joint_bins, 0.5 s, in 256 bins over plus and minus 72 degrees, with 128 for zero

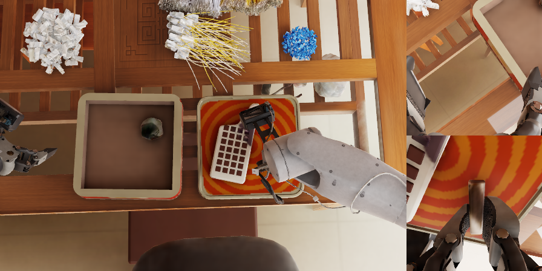R joints -23 -45 3 -104 -17 41 68, 366 -160 34, 10 3 -99, 35 -94 0, 14. L joints 91 0 -69 -109 17 -12 -13, 413 345 155, 58 -41 -70, -58 -82 0, 107. Camera 188 2 1223, 20 0 -98, -2 -100 0

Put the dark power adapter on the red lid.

127 128 129 128 129 128 127 52 128 128 128 128 128 128 128 227
